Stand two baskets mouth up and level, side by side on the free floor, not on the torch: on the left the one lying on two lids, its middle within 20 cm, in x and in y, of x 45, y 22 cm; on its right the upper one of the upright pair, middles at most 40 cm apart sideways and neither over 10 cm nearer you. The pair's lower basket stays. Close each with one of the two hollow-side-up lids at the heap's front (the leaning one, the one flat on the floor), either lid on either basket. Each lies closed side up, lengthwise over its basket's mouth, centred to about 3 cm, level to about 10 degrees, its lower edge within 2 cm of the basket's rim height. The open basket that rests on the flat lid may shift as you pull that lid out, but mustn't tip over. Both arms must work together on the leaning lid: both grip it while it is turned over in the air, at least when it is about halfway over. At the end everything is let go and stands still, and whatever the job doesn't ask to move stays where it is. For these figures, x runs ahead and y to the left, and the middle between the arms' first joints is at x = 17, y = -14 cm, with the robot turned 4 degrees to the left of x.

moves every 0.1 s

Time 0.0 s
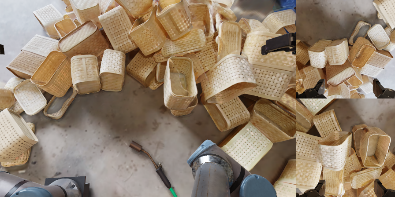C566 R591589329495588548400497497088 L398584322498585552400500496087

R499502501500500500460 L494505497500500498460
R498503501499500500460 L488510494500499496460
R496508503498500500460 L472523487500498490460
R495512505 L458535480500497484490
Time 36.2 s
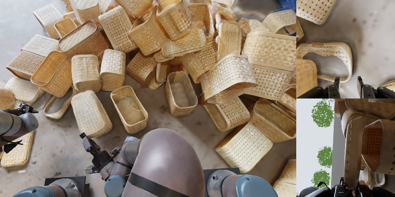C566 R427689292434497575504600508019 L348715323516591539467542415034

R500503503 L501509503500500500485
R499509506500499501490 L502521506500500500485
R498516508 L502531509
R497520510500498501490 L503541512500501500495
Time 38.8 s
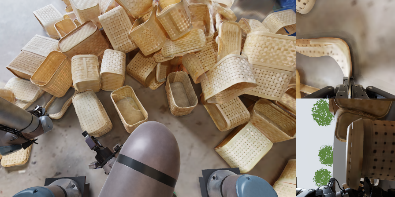C566 R426700297432495573502600508056 L350737330516591539466542416005

R517500480 L501500499
R516500482
R511498487
R507498492
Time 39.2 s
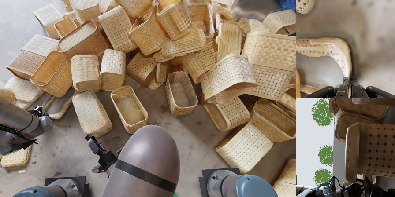C566 R430700292432495573502600508056 L350737330516591539466542416005

R504498495
R502498497
R501498498
R500498499
R500498499
R500498500
R501495500 L498499498
R502491500501498500500 L497497495
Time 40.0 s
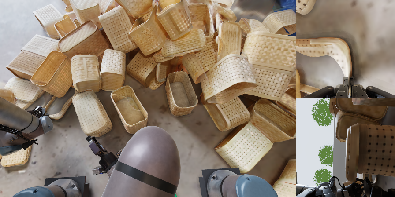C566 R431700291432495573502600508056 L350737330516591539466542416005

R506481500500495500500 L494494487
R510472499500492500500 L491490480
R514461499500489500500 L489486475
R517454499500486500500 L487484471
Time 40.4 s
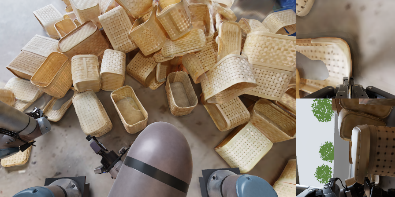C566 R433694291428495569502600509056 L349736326516591539466542416005

R519451499502486499500 L486483468
R520450499503486498500 L486483466
R520453500506488495500 L486484465
R520456501508489493500 L485484464
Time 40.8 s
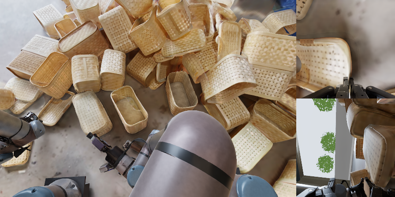C566 R438682291420495560502599511056 L346732318516591539466542416004

R519461502512492490500 L485485464
R518466504515494488500 L485485464
R516471505520497485500 L485484463
R515476507523500483500 L484482462
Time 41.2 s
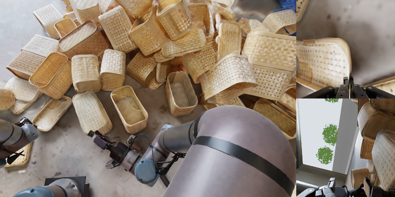C566 R442674292417496555511597523056 L342729309516591539466542416004

R515479508526502481500 L483478459
R514482508528503480500 L482475456
R514483509529503479500 L483465459
R514483509529503479500 L484457462
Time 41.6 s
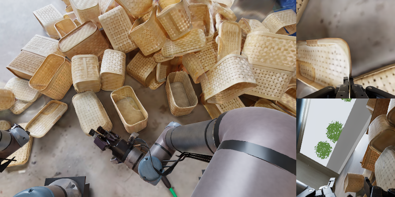C566 R445669294417497556526586544056 L338723299516591539466542416004

R514484509529504479500 L489441472499502500496
R514484509529504479500 L493427481498503500496
R514484509529504479500 L497413491497504499496
R514484509530504479500 L500402499496505499496
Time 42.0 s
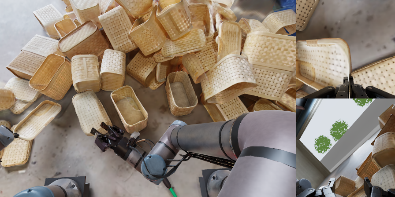C566 R449665296419497558541567561056 L336707294518591537465541416004

R514484509530504479500 L502396504496505499496
R513484509530504479500 L504392508495506499496
R513484509530504478500 L509396511494508498496
R513484509529504478500 L514400514492510498496
